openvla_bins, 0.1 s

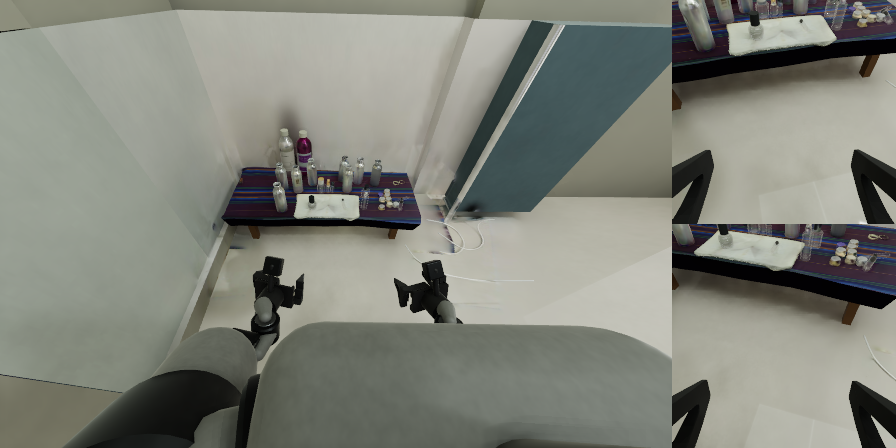R 219 160 633, -25 -34 90, 96 -19 20, 89. L -142 148 632, 19 -36 91, 98 17 -13, 89. Base. Camera 763, 2 -68 -73

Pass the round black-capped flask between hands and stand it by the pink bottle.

128 128 128 128 128 128 253 128 128 128 128 128 128 252 132 128 128
